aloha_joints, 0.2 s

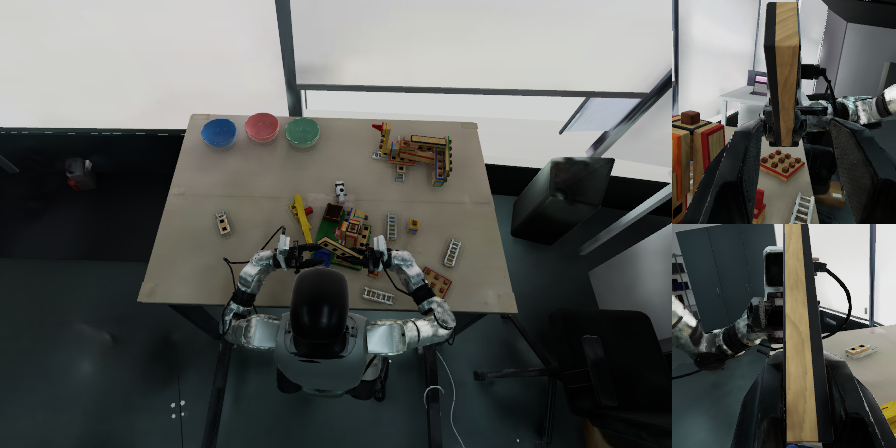R joints -27 -56 27 -9 72 0 62, 234 -40 204, 0 98 20, 99 3 -14, 16. L joints -19 36 -3 -22 -59 25 -55, 226 22 226, 8 -95 30, -99 -4 14, 38. Camera -180 -18 1139, 48 0 -88, 4 -100 2
[-0.337, 0.633, -0.049, -0.386, -1.028, 0.434, -0.964, 0.46, -0.473, -0.969, 0.477, -0.155, 1.256, -0.007, 1.079, 0.19]

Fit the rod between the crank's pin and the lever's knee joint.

[-0.333, 0.633, -0.056, -0.396, -1.025, 0.434, -0.959, 0.45, -0.474, -0.962, 0.480, -0.162, 1.255, -0.007, 1.085, 0.00]
